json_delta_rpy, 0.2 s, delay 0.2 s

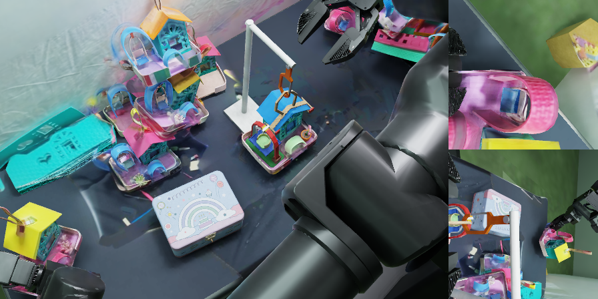R 304 -98 305, 6 86 -50, 99 -9 -4, 58. L 367 580 79, 37 25 -89, 57 -82 0, 3. Camera -22 469 1084, 33 -33 -89, -70 -71 0

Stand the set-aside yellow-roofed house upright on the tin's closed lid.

{"right": {"grip": 0.71}, "left": {"position": {"x": -12.5, "y": -21.7, "z": 16.6}, "rotation": {"roll": -0.2, "pitch": -0.1, "yaw": -6.7}, "grip": 0.00}}
